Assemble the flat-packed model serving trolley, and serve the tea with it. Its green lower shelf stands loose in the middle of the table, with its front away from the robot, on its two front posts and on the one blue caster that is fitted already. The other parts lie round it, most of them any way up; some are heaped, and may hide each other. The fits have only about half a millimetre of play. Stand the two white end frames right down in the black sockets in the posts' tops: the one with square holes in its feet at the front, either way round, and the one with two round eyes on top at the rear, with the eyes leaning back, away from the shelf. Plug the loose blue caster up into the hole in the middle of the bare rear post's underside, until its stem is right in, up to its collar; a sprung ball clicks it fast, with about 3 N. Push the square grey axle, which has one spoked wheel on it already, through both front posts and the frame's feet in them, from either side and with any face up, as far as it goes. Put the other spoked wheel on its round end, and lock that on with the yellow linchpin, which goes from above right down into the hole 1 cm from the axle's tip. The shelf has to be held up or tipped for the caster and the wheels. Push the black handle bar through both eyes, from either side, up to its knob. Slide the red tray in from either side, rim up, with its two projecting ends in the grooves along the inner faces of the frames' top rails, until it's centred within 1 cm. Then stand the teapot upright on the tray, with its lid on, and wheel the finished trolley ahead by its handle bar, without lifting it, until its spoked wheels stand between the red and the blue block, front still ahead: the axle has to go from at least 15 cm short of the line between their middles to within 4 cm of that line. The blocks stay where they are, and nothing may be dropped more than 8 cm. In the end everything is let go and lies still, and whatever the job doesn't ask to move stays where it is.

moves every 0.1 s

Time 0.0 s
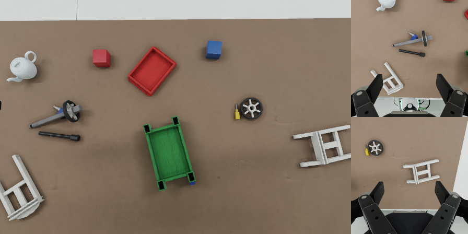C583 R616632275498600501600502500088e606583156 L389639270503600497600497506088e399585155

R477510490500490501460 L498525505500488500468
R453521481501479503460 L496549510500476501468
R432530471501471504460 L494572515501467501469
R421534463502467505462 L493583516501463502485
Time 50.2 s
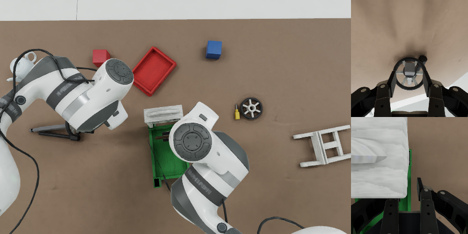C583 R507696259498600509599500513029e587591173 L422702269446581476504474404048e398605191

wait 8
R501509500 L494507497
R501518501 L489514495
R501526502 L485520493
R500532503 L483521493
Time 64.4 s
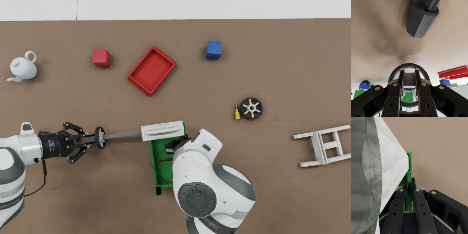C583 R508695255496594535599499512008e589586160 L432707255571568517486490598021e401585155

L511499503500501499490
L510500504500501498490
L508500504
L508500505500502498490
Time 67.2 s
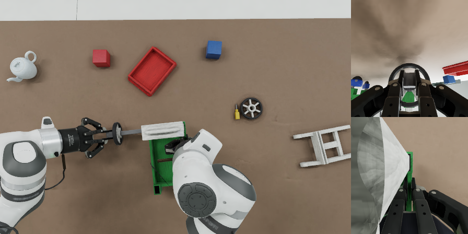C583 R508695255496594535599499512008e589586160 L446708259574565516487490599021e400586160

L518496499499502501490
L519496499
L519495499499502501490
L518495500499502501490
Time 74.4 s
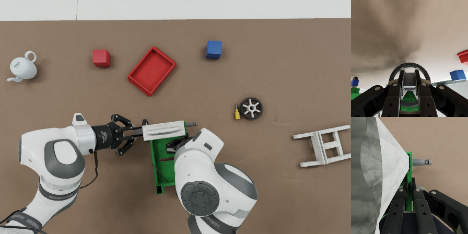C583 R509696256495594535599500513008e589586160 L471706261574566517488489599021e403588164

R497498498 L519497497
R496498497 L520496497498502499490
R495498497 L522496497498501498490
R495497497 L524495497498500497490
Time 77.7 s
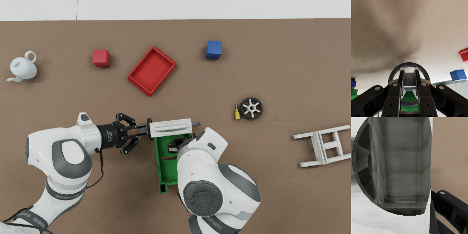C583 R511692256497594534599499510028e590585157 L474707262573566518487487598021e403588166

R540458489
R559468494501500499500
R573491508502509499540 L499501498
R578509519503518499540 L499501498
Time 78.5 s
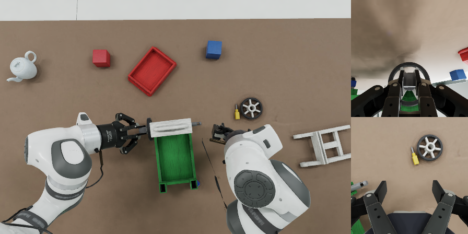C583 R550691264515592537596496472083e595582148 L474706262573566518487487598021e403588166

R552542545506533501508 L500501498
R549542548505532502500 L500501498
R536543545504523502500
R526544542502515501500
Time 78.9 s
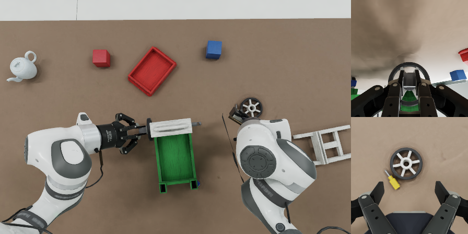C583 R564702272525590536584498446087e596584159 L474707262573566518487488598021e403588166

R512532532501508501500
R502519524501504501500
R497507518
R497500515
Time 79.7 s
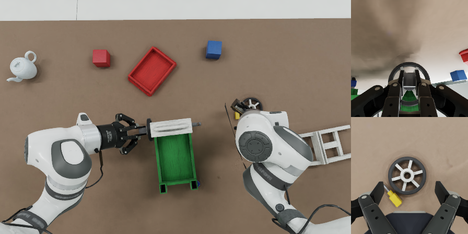C583 R568709279527590535580499440087e597588170 L474707262573566518487488598021e403588166

R499503505
R500503502
R500502501
hold
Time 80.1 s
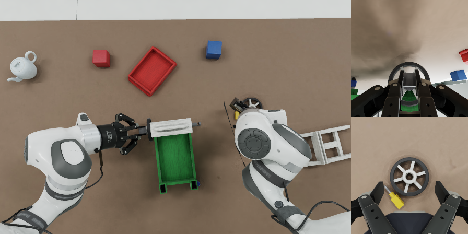C583 R567710280527590535580499440087e597588171 L474707262573566518487488598021e403588165

hold
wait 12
R503507502
R506516506
R507523508
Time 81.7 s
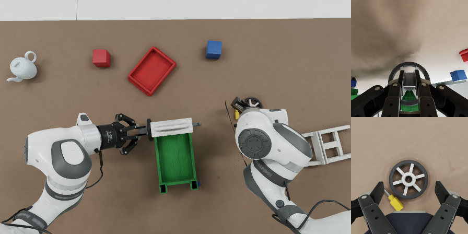C583 R569711281528589536580499440087e597589172 L474707262573566518487488598021e403588165

R505529509
R502529507
R499524507
R497516507
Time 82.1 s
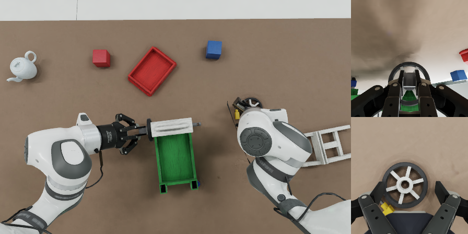C583 R571717282528589535580499440087e598590176 L474707262573566518487488598021e403588165

R496510507
R495507506
R495506505
R496506504
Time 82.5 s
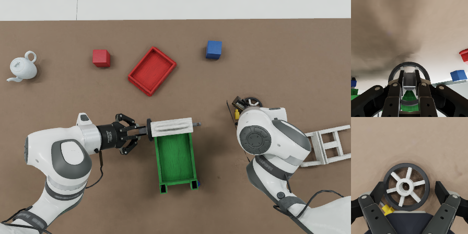C583 R571717283528590535580499440087e598591177 L474707262573566518487488598021e403588165

R497505503
R498504501500499501460
R498503500500499500460
R499501499500500500460
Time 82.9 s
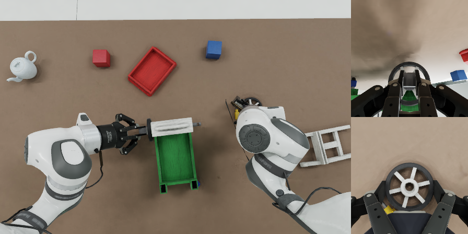C583 R570719284527590535580500440080e598592178 L474707262573566518487488598021e403588165

R500500499500500500460
R500500499500500500460
R500500499500500500460
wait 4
R500491499
R500482499
R500466499
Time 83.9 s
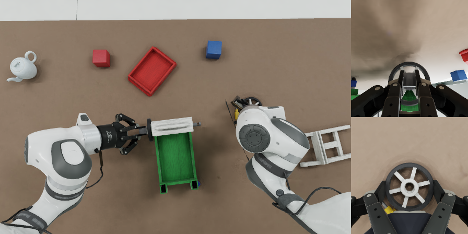C583 R570718284526590535580500440080e598592178 L474707262573566518487488598021e403588165

R500451498
R501455496
R503465492
R503479489
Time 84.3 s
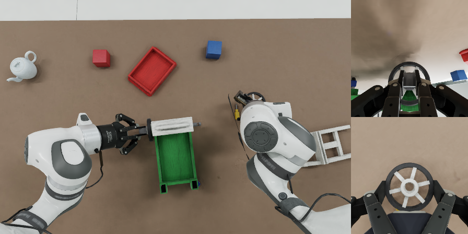C583 R569709287525589538580502440080e598589174 L474707262573566518487488598021e403588165

R502490488497500499490
R502494487496500499490
R503495487496500499490
R503494489497500499490
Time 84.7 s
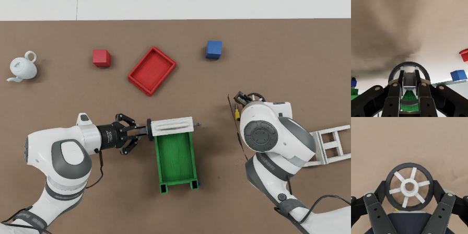C583 R569708285526590536580501440080e598589172 L474707262573566518487488598021e403588165

R503493492
R503495494
R503497497
R503500499
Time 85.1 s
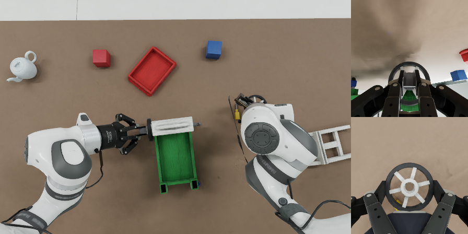C583 R570706283527590535580500440080e598588170 L474707262573566518488487598021e403588165

hold
R499502501
R498501502
R497501502
R498501502
R498501502
R499501502
R498501502
R498501502
R498501502
R499501502
R499501502
R499501502
R499501502
R489495498494504512490
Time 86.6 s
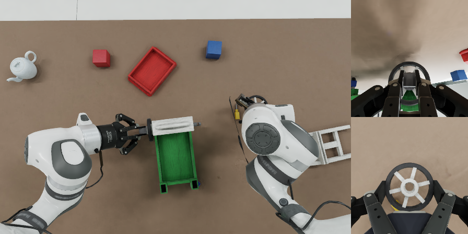C583 R570706283527590535580500440080e598588170 L474707262573566518488487598021e403588165

R487494497494505514490
R481485496490507521490
R486484497492506517490
R480481493489508524490
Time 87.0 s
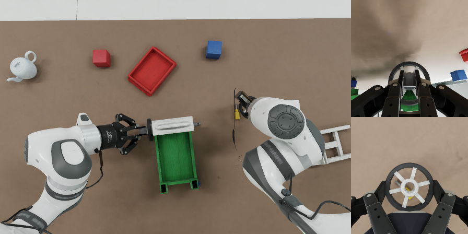C583 R563704282507597523574511433080e599588170 L474707262573566518488487598021e403588165

R474480488485511530490
R469482483481513536490
R467484482479514538490
R465491482478514539490
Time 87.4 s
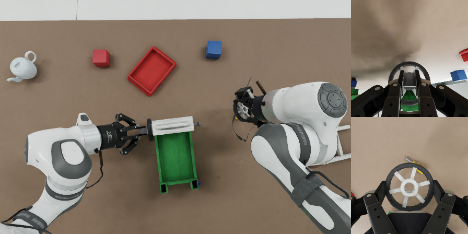C583 R554700278470595507555523420080e601588170 L474707262573566518488487598021e403588165

R463498483478514541490
R460508484477514542490
R459517486477513543490
R458525487477513543490
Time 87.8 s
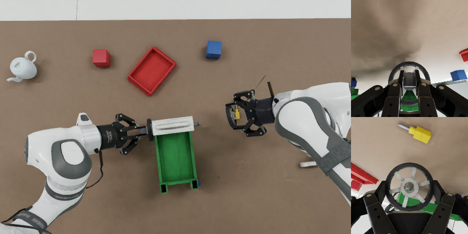C583 R544700273436577497533524409080e604589174 L474707262573566518488487598021e403588165

R456530487477513544490
R453526487481510536490
R450520487485507528490
R461509490491502516490
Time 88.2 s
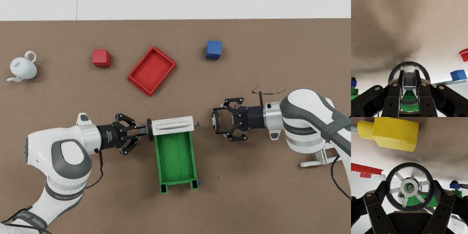C583 R531710270410544496511513401080e611598188 L474707262573566518488487598021e403588165

R474498493495500509490
R487494496498498504490
R492495497
R494496497
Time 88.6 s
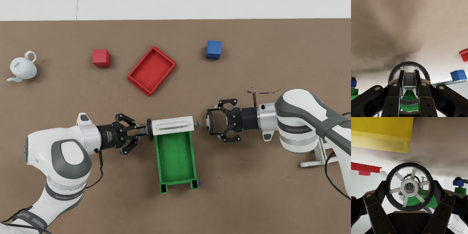C583 R527710269409541495510512401080e612600190 L474707262573566518487487598021e403588165

R495496497
R495497497
R497498498
R498499499
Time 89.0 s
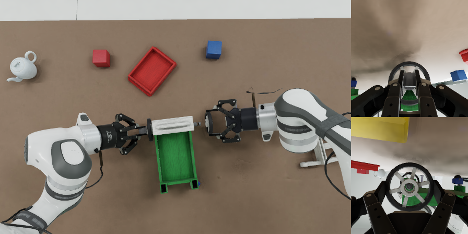C583 R526709268408539494511512401080e612600190 L474707262573566518487487598021e403588165

hold
hold
hold
R497501500
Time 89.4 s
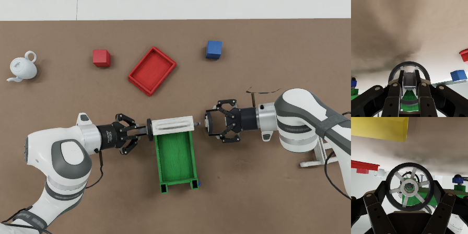C583 R526709268408539494511511401080e612600190 L474707262573566518487487598021e403588165

R494500499
R493500499
R492500499500499500490
R491500500501499501490
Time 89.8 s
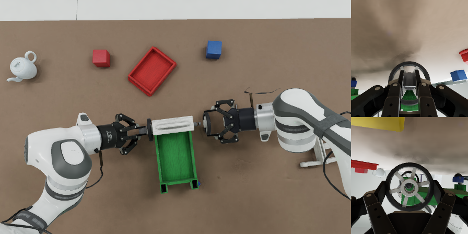C583 R524708268408538493512511401080e612601191 L474707262573566518487487598021e403588165

R492500500
R494501501
R496501501
R497501501
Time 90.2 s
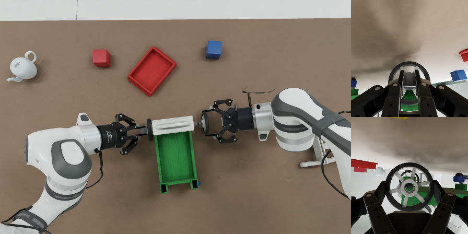C583 R523708268407537493512511401080e612601191 L474707262573567518488487598021e403588165

R498501500
R498501500
R498501500
hold
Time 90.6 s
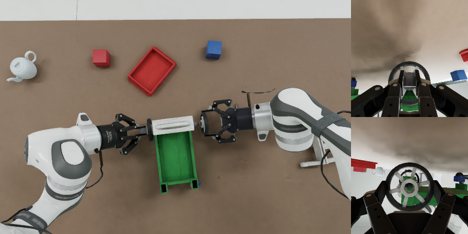C583 R522708268407537492512511401080e612601191 L474707262573567518488487598021e403588165

R500502501
R499502501
R498502501
R496502500
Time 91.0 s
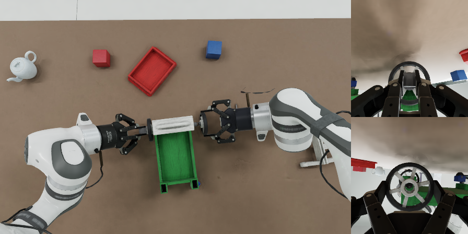C583 R521708267407537492513511401080e611601191 L474707262573567518487487598021e403588165

R494502500
R495502500
R497502500
R496502500
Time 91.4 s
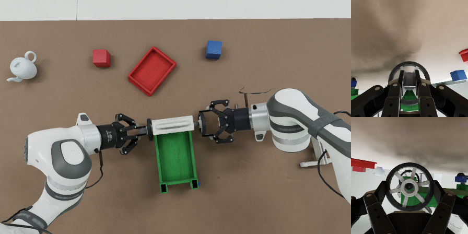C583 R520708267407537493512511401080e611601192 L474707262573567518487487598021e403588165

R494501500
R492501499
R490501499
R490501499
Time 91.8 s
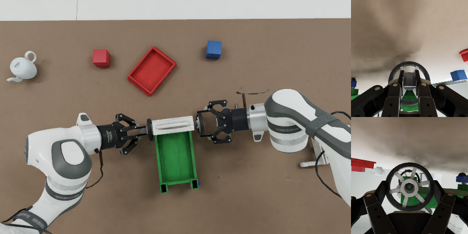C583 R518708267407537493512511401080e610601192 L474707262573567518488487598021e403588165

R491501500
R491501500
R491501500
R491501500
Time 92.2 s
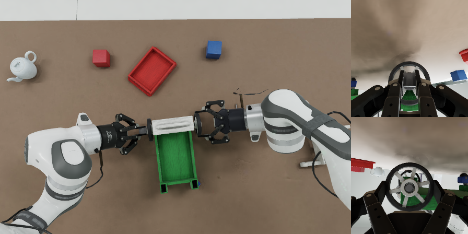C583 R516708267408538493512511401080e609601192 L474707262573567518488487598021e403588165

R489501499
R488500499
R489500499
R489500499
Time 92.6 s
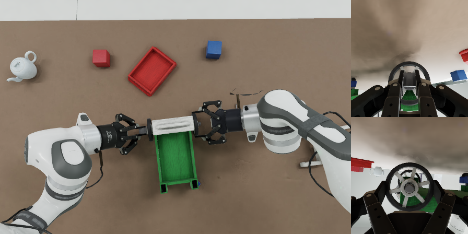C583 R513708267408537493513512401080e608602192 L474707262573567518488487598021e403588165

R489500499
R490501499
R490501499
R489500499
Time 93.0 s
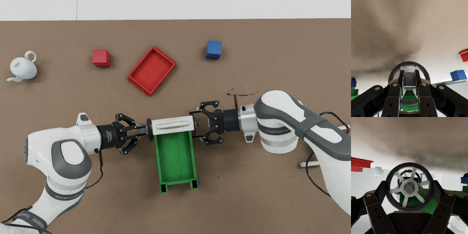C583 R512708266408538493512512401080e607602192 L473707262572567518487487598021e403588165

R489500499
R489500498
R490500498
R490500498
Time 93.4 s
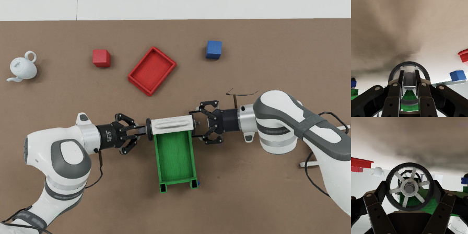C583 R511708267408538493512512401080e607602192 L473707262572567518487487598021e403588165

R490500497 L502500499
R490500497 L502500499
R491500497 L502500499
R491499497 L503499499
R491499497 L503499499
R491499497 L503499499
R490503499498500498490 L499503500499500498490
R489506501497500497490 L497505500498501498490
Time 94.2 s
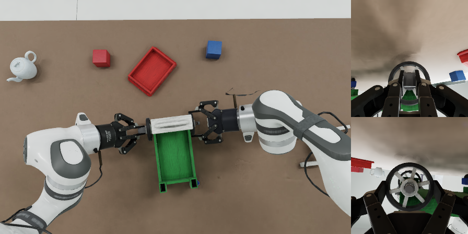C583 R511708267408539494512512401080e607602193 L473707262572567518487487598021e403588166

R488508502496501496490 L495507500497501497490
R490508501496500496490 L496507500497501497490
R491508499496500497490 L497507499497502497490
R493508498496499497490 L498507499497503496490
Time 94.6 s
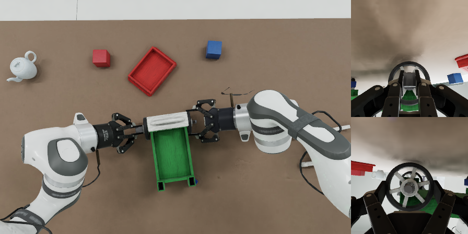C583 R508709268409540495510510401080e606603193 L470709263573566518485490598021e402589167

R494507497496499497490 L499507499498503497490
R495506497497498497490 L499507500498504497490
R497505497498498498490 L499507501498504497490
R498504497498498498490 L500506501499504497490
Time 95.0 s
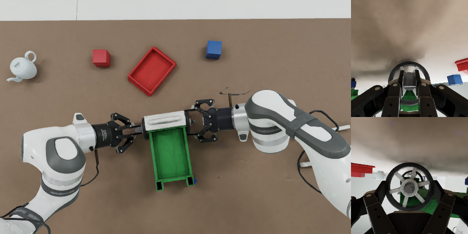C583 R507710269409540494510509401080e605603194 L469710263574565517485491598021e401589168

R498504497498498498490 L501505500499504498490
R499504496498498498490 L501504500499504498490
R499504496499498498490 L501503499499503499490
R499504496 L501503499499503499490
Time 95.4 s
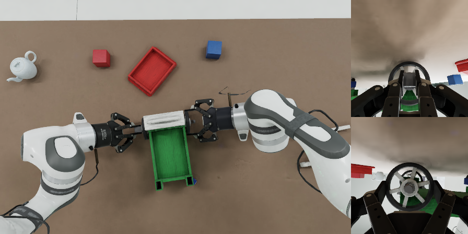C583 R507710269409541494511508401080e605604194 L469711263575564517485492598021e400590169

R499504496 L501503499499503499490
R499504496 L501503499499503499490
R499504496 L501502499499503499490
R499504497 L501502498
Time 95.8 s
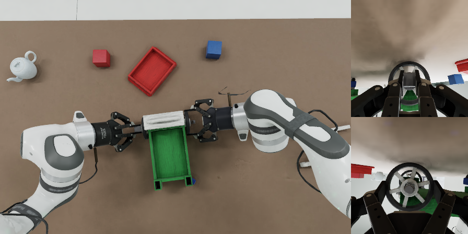C583 R507710268409541493511508401080e605604194 L469711263575564516487492599021e399590170

R500504497 L502502497
R500504497 L502502497
R500504497 L502502496
R500504497 L502502496
R500504497 L502502496
R500502498 L502501497
R500500500500500500490 L503499499500500500490
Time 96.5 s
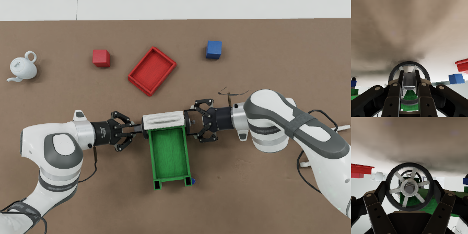C583 R507710268409541493511508401080e605604194 L469711264576563515487492599021e399591171

R500500500500500500514 L503499499
R500500500500500500508 L503499499
R500500500500500500508 L503499499
R501500500500500500505 L502499499
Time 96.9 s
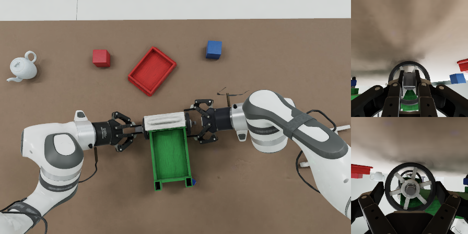C583 R506710268409541492512507401087e605604194 L470711263576563514488493599021e399591171

R503499502
R505499504 L498499502
R505499503 L498499502
R505499503 L497499502
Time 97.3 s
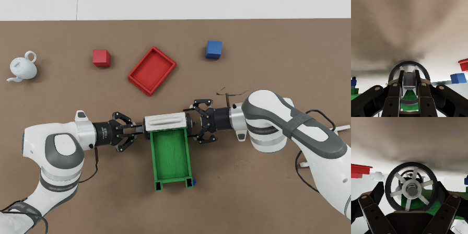C583 R506710268409541492512507401087e605604195 L470711263576563514488493599021e399591171

R505499502 L497499502
R505499502 L498499502
R504499501 L498499501
R513494501 L498499500
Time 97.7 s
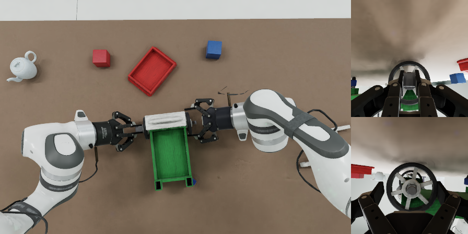C583 R507710269409541493511507401087e605604194 L470710263576563514488492599021e399591171

R523489501
R540483500507494494500
R554478498513487489500
R554478494522479481460
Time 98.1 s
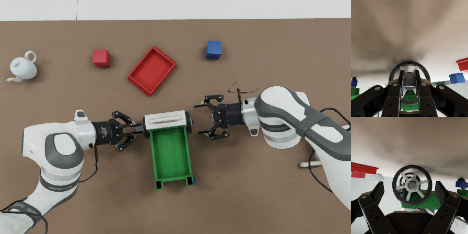C583 R518709271413548491518514403087e607601192 L470710264576563515488492599021e399591171

R546479490529473476460
R536482487533469473460
R531485486535467472462
R531490487536467471478
